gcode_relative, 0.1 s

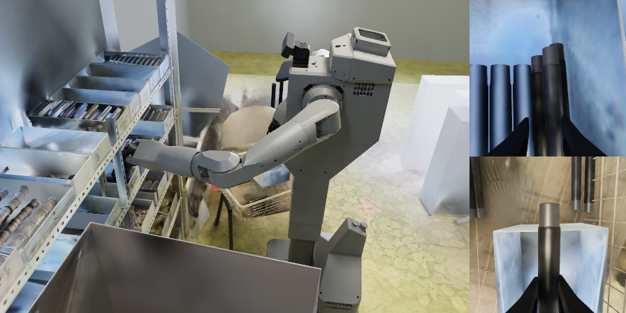R 234 -454 170, 24 17 -96, 58 -82 0, 17. L 821 267 519, 54 -21 -82, -4 -97 22, 29. Camera 140 1575 1577, 11 -82 -56, -99 -14 0

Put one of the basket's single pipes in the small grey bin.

T1 G91 G1 X-9.3 Y-5.8 Z-4.5 A0.0 B0.0 C0.0 S10.6
T2 G91 G1 X1.0 Y-0.4 Z2.4 A-0.2 B-0.4 C0.0 S28.9
